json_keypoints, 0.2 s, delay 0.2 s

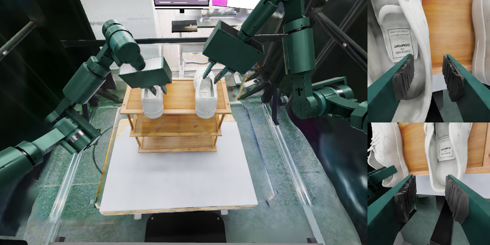R 542 -90 553, 10 40 -91, -13 -90 -41, 36. L 563 100 466, 29 -23 -93, -6 -97 22, 36. Base. Camera 61 0 954, 58 1 -81, 0 -100 -1
{"right": {"points": [529.8, -138.5, 661.7, 545.8, -64.9, 564.2, 538.7, -115.3, 541.0]}, "left": {"points": [528.3, 127.7, 577.8, 561.2, 72.7, 472.5, 564.8, 127.5, 460.1]}, "base": [0.0, 0.0, 0.000]}

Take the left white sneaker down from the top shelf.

{"right": {"points": [529.7, -138.6, 661.2, 545.7, -64.9, 563.8, 538.6, -115.4, 540.5]}, "left": {"points": [503.6, 121.6, 549.6, 542.4, 72.7, 443.5, 548.1, 127.1, 434.9]}, "base": [-0.2, 0.1, 0.000]}
